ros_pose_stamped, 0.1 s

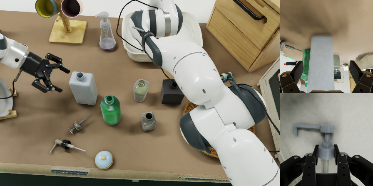R 747 -61 28, 11 2 -99, 97 -21 11, 33. L 490 280 91, -10 -78 -62, 99 -13 0, 87. Camera -3 1 851, 52 -1 -86, 4 -100 4
right_pose: {position: {x: 0.7471, y: -0.0605, z: 0.0281}, orientation: {x: 0.777, y: 0.627, z: 0.049, w: 0.030}}
right_gripper: {position: 0.0331}
left_pose: {position: {x: 0.4896, y: 0.2797, z: 0.0910}, orientation: {x: 0.676, y: 0.595, z: -0.327, w: 0.287}}
left_gripper: {position: 0.0870}

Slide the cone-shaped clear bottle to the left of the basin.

right_pose: {position: {x: 0.7426, y: -0.0612, z: 0.0243}, orientation: {x: 0.780, y: 0.624, z: 0.042, w: 0.028}}
right_gripper: {position: 0.0004}
left_pose: {position: {x: 0.4814, y: 0.2797, z: 0.0919}, orientation: {x: 0.688, y: 0.585, z: -0.327, w: 0.278}}
left_gripper: {position: 0.0871}
